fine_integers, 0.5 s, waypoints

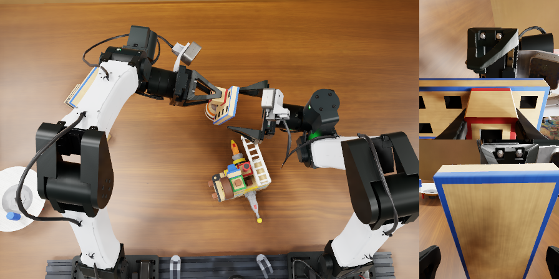R 340 -31 168, 17 98 -1, 98 -17 14, 85. L 364 16 196, -14 -96 -25, -20 -22 95, 31. Camera 33 30 903, 31 0 -95, -2 -100 0
34027,-3143,16788,-12837,-12389,-14331,8451,36374,1628,19558,17993,-2859,214,3105

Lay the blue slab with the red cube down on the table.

34557,-1346,16817,-12924,-12341,-14403,8520,36379,1635,19526,18019,-2861,217,2022
